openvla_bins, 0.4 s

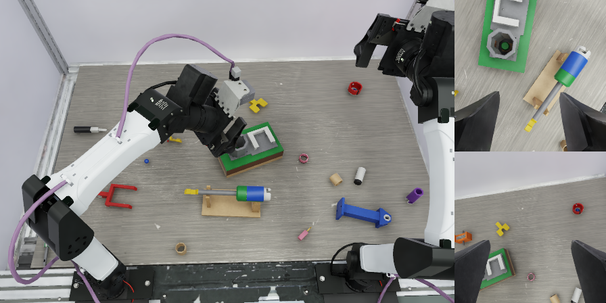R 314 -208 744, -6 -64 77, 98 11 17, 88. L -5 -36 854, 60 7 79, 52 72 -46, 65. Camera 959, -1 -51 -86

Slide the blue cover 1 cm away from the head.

128 128 128 128 128 128 255 144 153 141 124 132 165 186
